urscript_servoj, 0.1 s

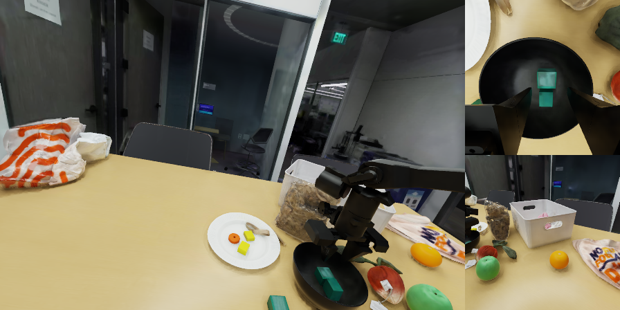R joints 30 115 95 -69 0 32, 334 196 86, 2 1 -100, -4 -100 -1, 48. Camera 7 562 431, 93 -16 -32, -11 -98 19
servoj([0.5252, 2.0098, 1.6608, -1.2010, -0.0050, 0.5662])
rq_move(113)

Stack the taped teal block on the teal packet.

servoj([0.5345, 2.0527, 1.5732, -1.0775, 0.0024, 0.5818])
rq_move(109)
